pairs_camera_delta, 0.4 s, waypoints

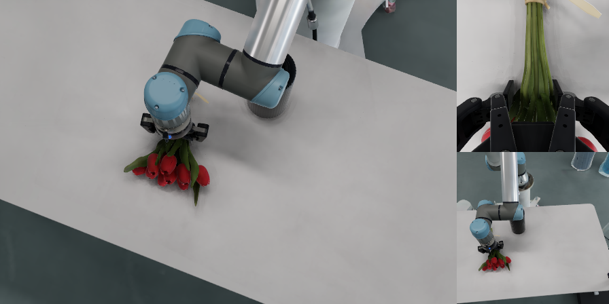R -110 -35 1460, 1 22 98, 98 19 -5, 53. Camera 1429, 0 -22 -97

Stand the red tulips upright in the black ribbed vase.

position x=+0 y=-34 z=-147 rotation rx=-0.3 ry=+1.9 rz=+7.8 grip=-40
